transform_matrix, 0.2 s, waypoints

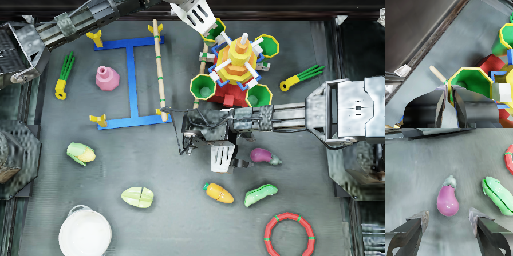R 16 -168 54, -10 -65 -76, -99 17 -1, 53. L 319 -51 157, 21 -43 -88, -81 -58 8, 4. Camera -151 -21 908, 26 0 -97, 0 -100 0
right matrix: -0.129 -0.986 -0.104 0.016 -0.744 0.165 -0.647 -0.168 0.655 -0.006 -0.756 0.054; gripper: 0.053
left matrix: 0.544 -0.811 0.213 0.319 -0.696 -0.579 -0.426 -0.051 0.469 0.084 -0.879 0.157; gripper: 0.004

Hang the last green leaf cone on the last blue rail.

right matrix: -0.129 -0.986 -0.104 0.016 -0.745 0.165 -0.646 -0.168 0.655 -0.006 -0.756 0.054
left matrix: 0.537 -0.809 0.238 0.325 -0.682 -0.582 -0.443 -0.051 0.497 0.076 -0.864 0.163; gripper: 0.000
